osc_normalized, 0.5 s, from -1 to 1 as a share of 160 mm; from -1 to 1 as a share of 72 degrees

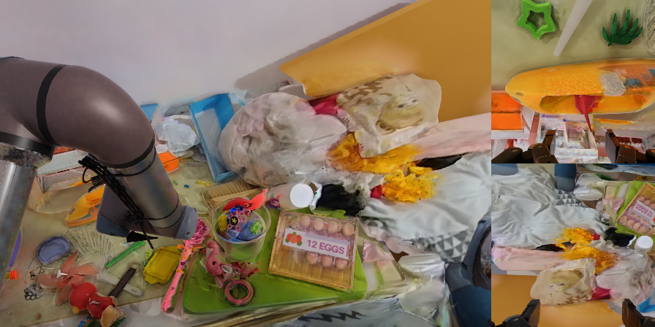R 374 -477 636, 49 -1 -87, -2 100 -2, 88. L 732 364 124, 69 24 -69, -32 95 2, 58. Camera -198 194 964, 72 -16 -67, -22 -97 0

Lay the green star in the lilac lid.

[0.000, 0.000, 0.000, 0.000, 0.000, 0.000, -1.00, -0.134, -0.220, -0.102, 0.089, 0.210, -0.373, -0.33]
